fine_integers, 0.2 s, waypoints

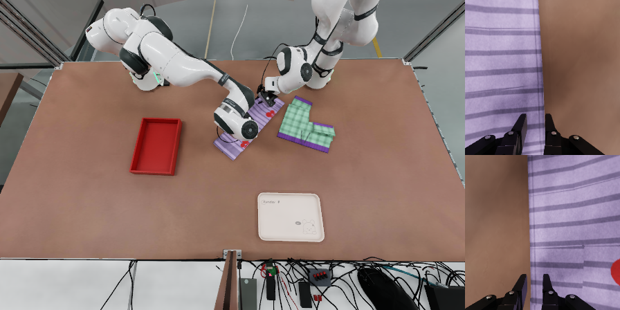R 362 -4 54, -45 -23 -86, 58 66 -48, 23. L 175 161 62, -26 -44 -86, -59 -63 50, 25. Camera 825 23 939, -33 -1 -94, 0 100 -2
36249,-448,5373,-10205,-25396,5571,2272,17524,16139,6171,24458,-9189,-1287,2482

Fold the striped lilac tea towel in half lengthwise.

37142,-860,5772,-10589,-25615,5963,4647,18648,16631,5879,24537,-9119,-721,4637
